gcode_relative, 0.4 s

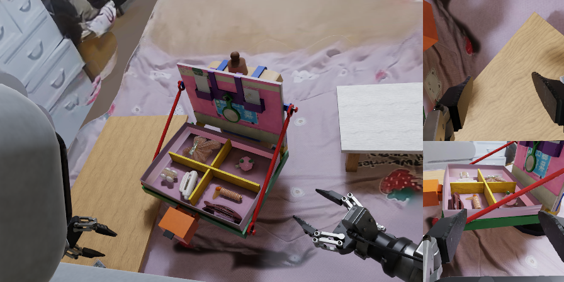R 347 -192 242, 59 78 -20, 81 -58 11, 75. L 264 307 123, 14 -59 -79, -68 52 -51, 60. Camera 1 -193 860, 61 29 -74, 19 -96 -22

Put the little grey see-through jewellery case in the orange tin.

T1 G91 G1 X0.0 Y0.0 Z0.0 A0.0 B0.0 C0.0 S75.5
T2 G91 G1 X-15.3 Y33.7 Z-1.4 A11.7 B9.6 C5.5 S60.6
